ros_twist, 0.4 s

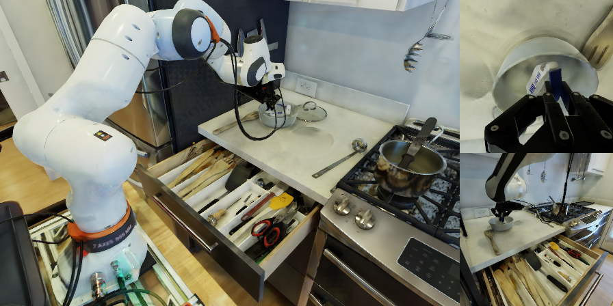R 805 208 90, 42 4 -91, 2 100 6, 17. Camera -50 -505 637, 52 62 -59, 75 -66 -2

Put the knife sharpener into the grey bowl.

twist: {linear: {x: 0.006, y: 0.000, z: -0.027}, angular: {x: 0.00, y: 0.00, z: 0.00}}
gripper: {position: 0.000}
